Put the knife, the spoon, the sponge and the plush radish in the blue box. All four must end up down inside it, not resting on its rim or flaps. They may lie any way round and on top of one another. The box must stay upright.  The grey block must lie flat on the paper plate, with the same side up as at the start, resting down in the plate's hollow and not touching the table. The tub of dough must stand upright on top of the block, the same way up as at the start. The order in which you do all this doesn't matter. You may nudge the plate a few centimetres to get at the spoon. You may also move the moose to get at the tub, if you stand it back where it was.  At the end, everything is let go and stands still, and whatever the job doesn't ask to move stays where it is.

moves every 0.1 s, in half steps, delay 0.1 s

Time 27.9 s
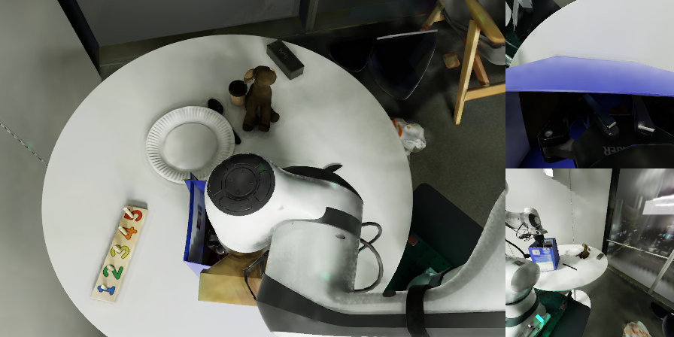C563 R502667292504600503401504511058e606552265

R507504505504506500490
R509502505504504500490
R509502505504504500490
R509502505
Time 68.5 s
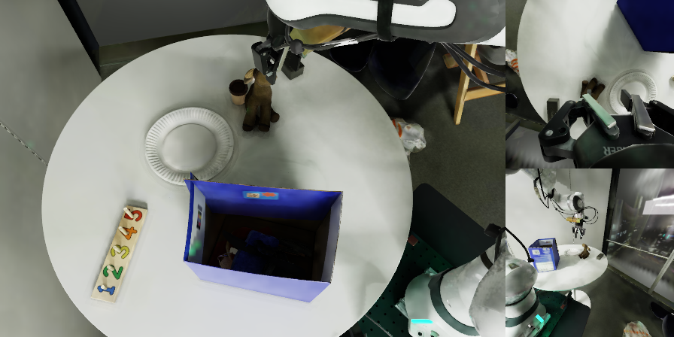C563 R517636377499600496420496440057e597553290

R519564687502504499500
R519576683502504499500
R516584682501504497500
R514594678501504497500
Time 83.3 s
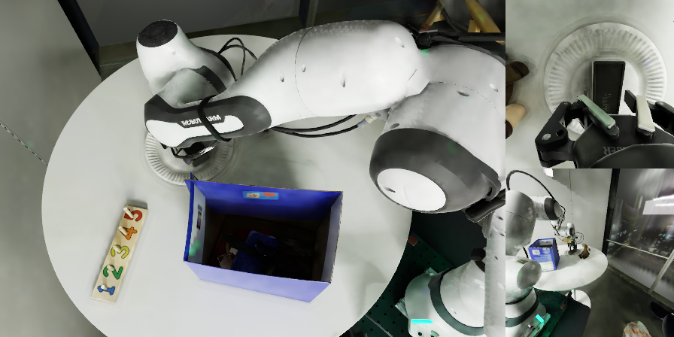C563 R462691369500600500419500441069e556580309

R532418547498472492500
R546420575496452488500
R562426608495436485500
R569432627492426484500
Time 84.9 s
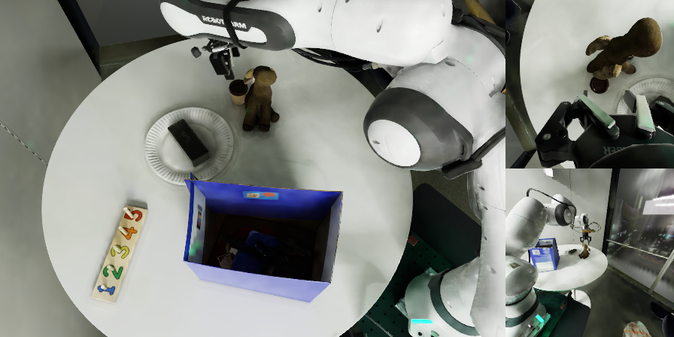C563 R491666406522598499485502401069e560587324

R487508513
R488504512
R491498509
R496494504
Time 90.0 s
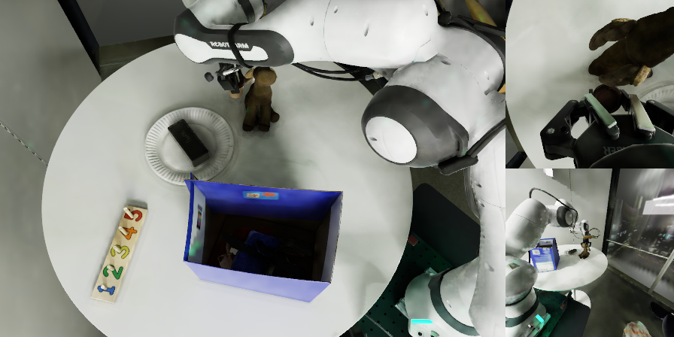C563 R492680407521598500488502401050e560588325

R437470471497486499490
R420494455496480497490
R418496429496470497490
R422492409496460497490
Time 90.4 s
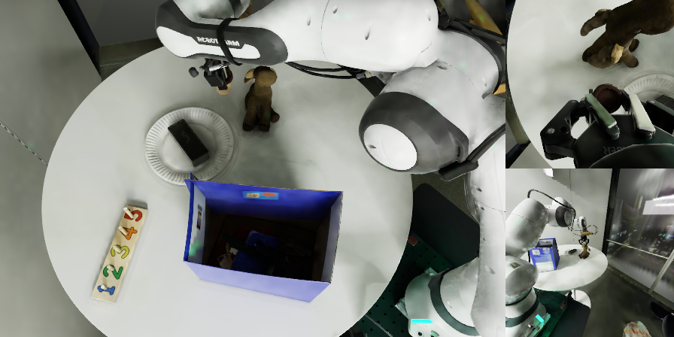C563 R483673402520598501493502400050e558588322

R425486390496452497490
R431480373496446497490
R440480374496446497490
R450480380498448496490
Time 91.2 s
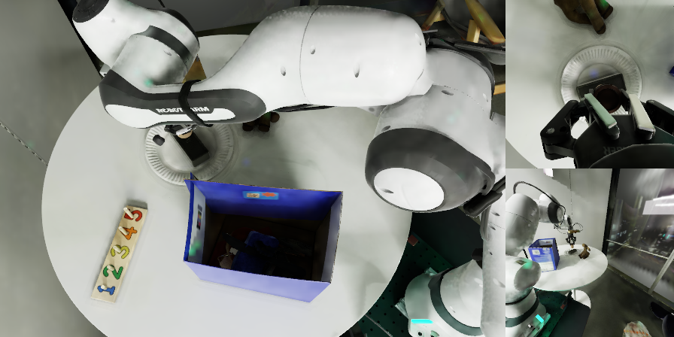C563 R462671369521597509533501405050e553583310

R509504509498492501490
R509498509498492501490
R506496508498494501490
R508494507498494501490
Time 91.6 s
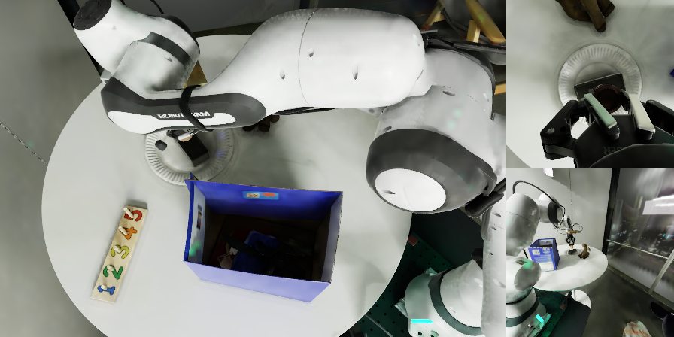C563 R462673369521597509535501406050e553583310

R505496506
R504498503
hold
hold
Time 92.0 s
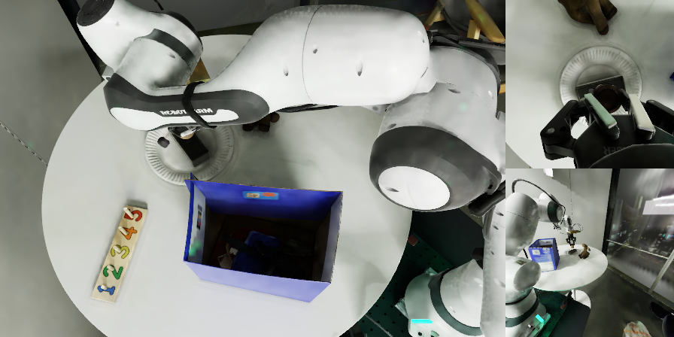C563 R463672370520598509537501407050e554582310

R498502496
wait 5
R497510499
R497522499
R499532498
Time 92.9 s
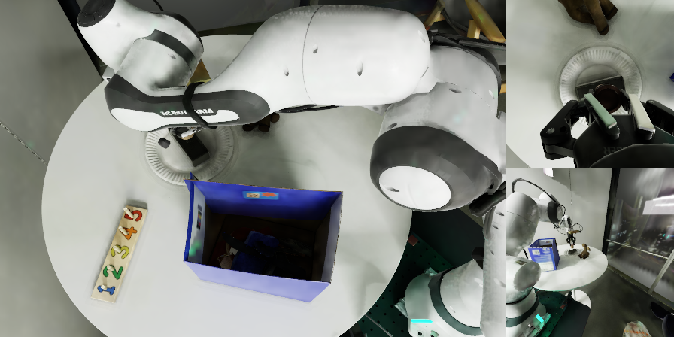C563 R463672370520598509537501407050e554582310

R499540498
R498540501
R497540504
R496530506
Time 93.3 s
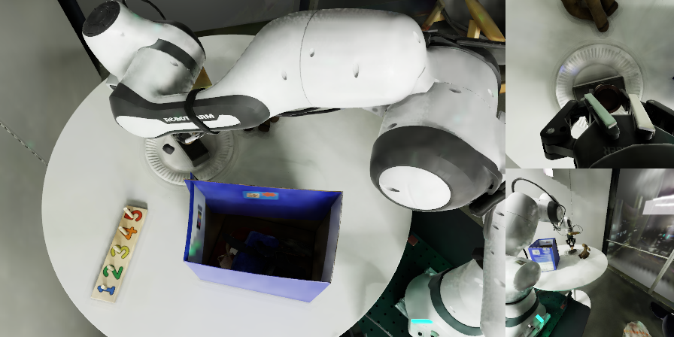C563 R464676369520598509538500408050e554582310

R495522507
R495514509
R495512509
R495510507
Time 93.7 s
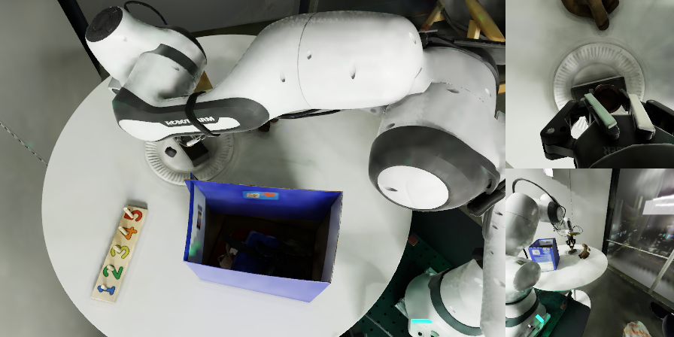C563 R464678368520598509538500408050e554582310

R495510507
R495510507
R495508507
R494504505
R494500505
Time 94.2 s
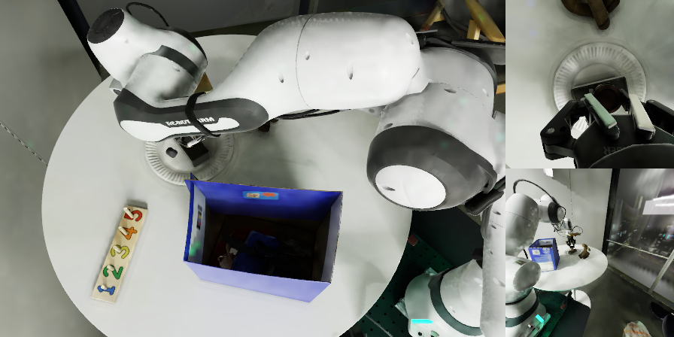C563 R464680369520598508538500407050e554583311

R493498504
R496498502
hold
hold
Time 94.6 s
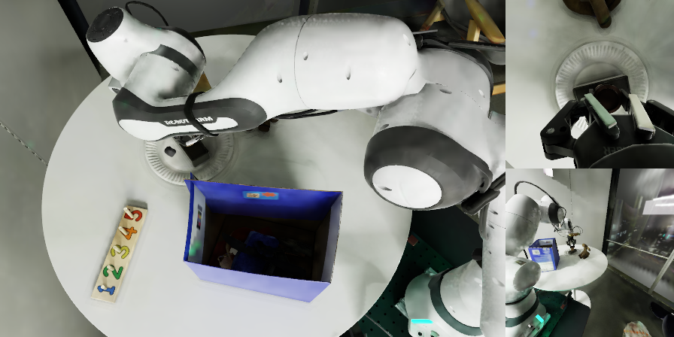C563 R463680370519598509537501407050e553583311

hold
hold
R504498498
R504498498
R504498498
R504498498
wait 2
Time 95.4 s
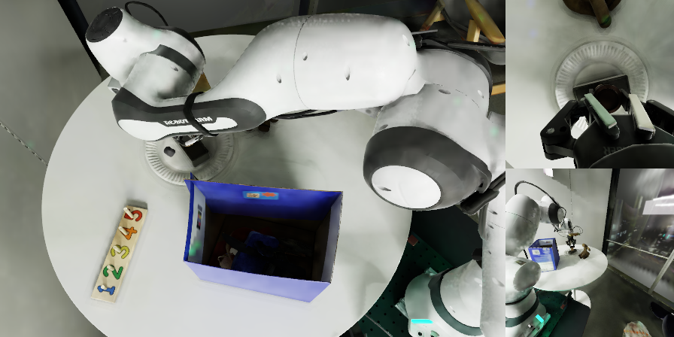C563 R463680369520598508537501407050e553584311

hold
hold
R501500502500500500522
R501500502500500500522
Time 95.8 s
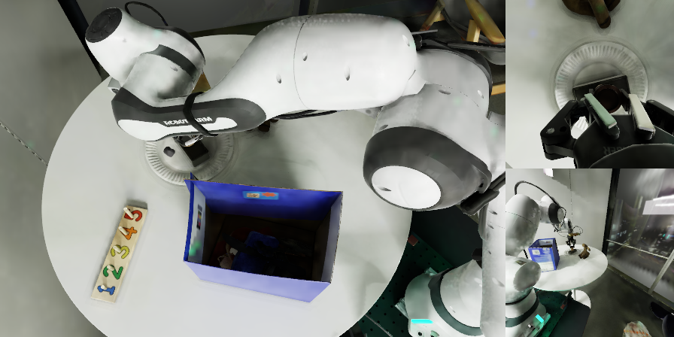C563 R463680369520598508537500407050e553584311

R501500502500500500522
R500500500500500500516
R496480497499500498507
R493460495
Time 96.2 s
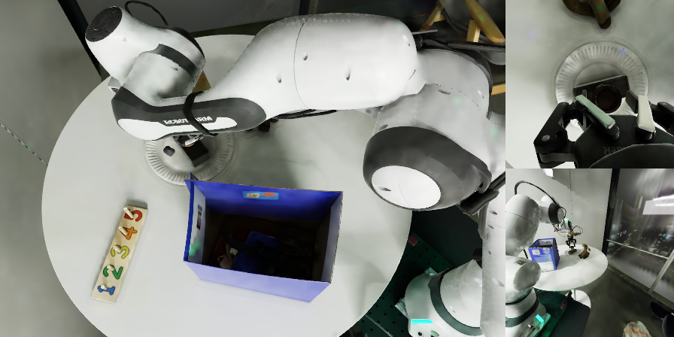C563 R463679369520598508537500407073e553584311

R486420494
R480388492
R480366492
R485356492
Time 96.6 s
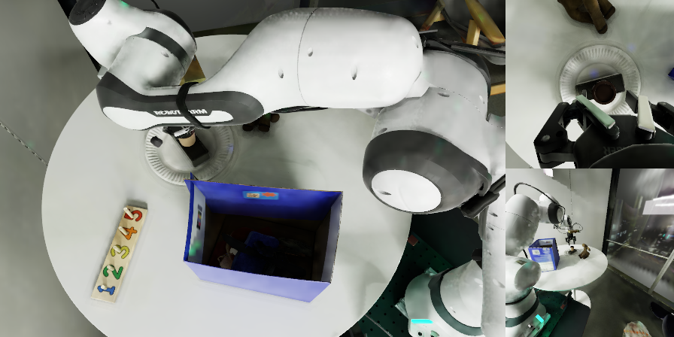C563 R461668369522597509536501407072e553583310

R488376493
R490402494496496504500
R491446495495494503500
R494478496495494503500
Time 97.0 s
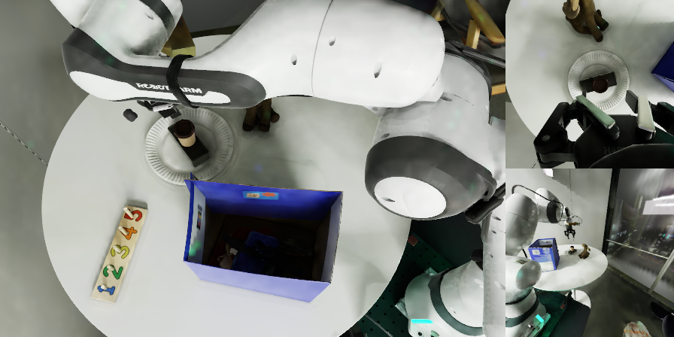C563 R460649369521597510535502406072e552583308

R496498496494494501500
R496508496494494501500
R494508496494494501500
R494508496495494503500
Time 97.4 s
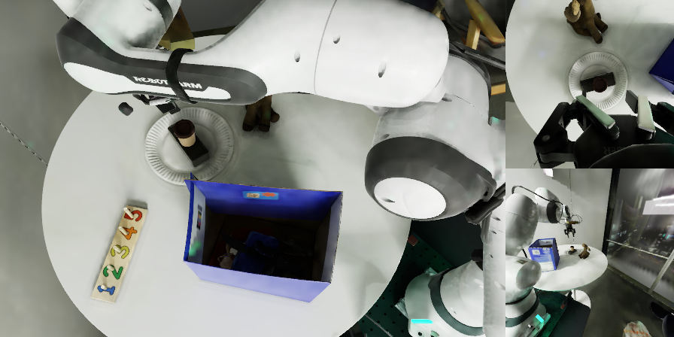C563 R460647369521597510535502406072e552583308

R493506495495496503500
R494504496
R495502498
hold
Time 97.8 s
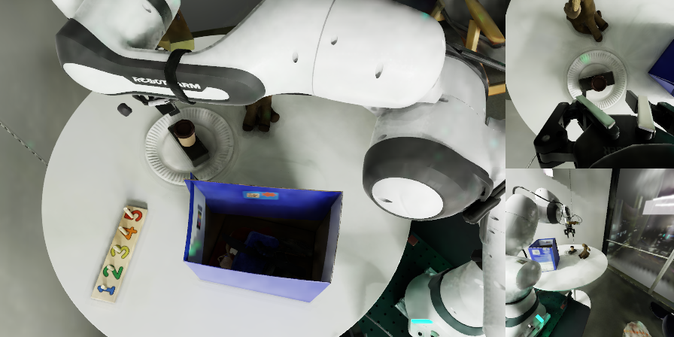C563 R460647368521597509537500407072e552583309

hold
hold
hold
hold
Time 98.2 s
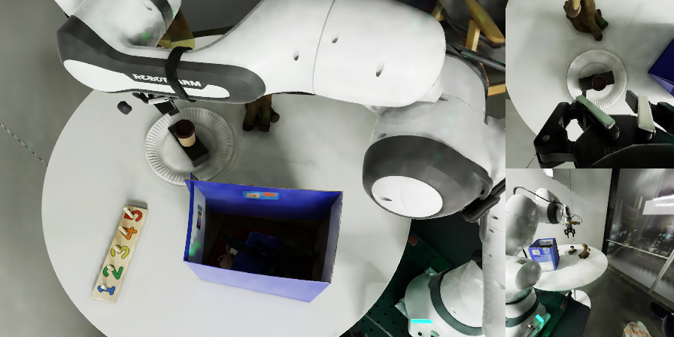C563 R460647368520598508537500407072e552584309

hold
hold
hold
hold
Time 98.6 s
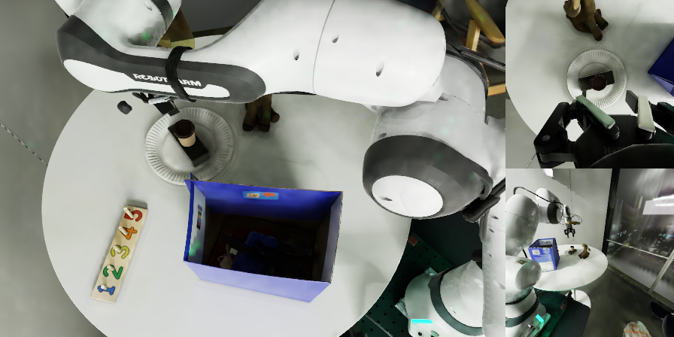C563 R459647368520598508537500407072e552583309

hold
hold
hold
hold
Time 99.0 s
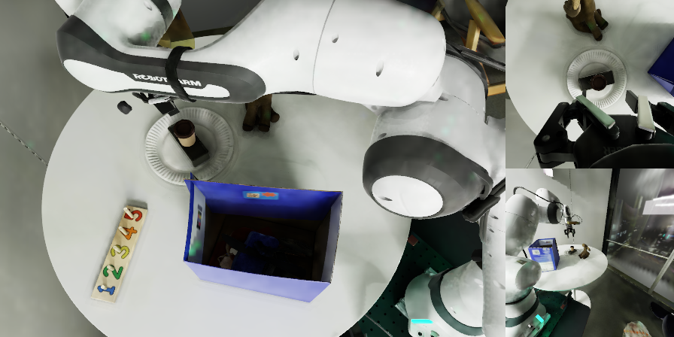C563 R459647368520598508537500407072e552584309

hold
hold
hold
hold
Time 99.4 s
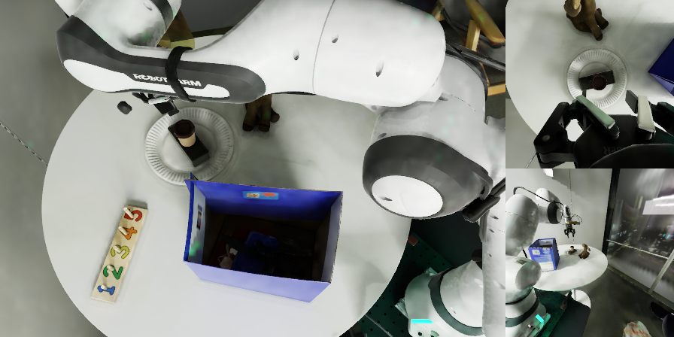C563 R459648368520598508537500407072e552584309

done
